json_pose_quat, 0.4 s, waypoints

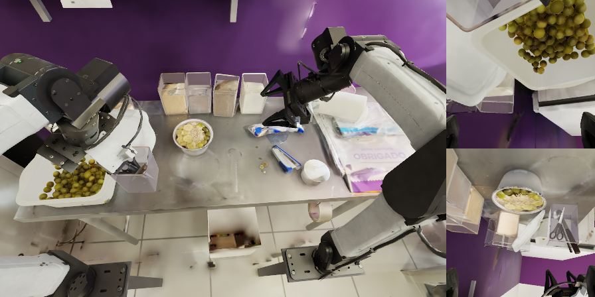R 356 -173 232, 17 71 -68, -98 11 -13, 95. L 266 270 227, 32 45 -83, -86 51 -5, 92. Camera -23 -9 623, 54 -8 -84, -8 -100 4
{"right": {"position": [0.356, -0.173, 0.232], "rotation": [0.336, -0.631, 0.664, 0.218], "gripper": 0.095}, "left": {"position": [0.266, 0.270, 0.227], "rotation": [0.262, -0.480, 0.829, 0.120], "gripper": 0.092}}

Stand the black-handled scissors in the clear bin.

{"right": {"rotation": [0.337, -0.631, 0.664, 0.219]}, "left": {"position": [0.263, 0.303, 0.239], "rotation": [0.266, -0.479, 0.829, 0.111], "gripper": 0.096}}
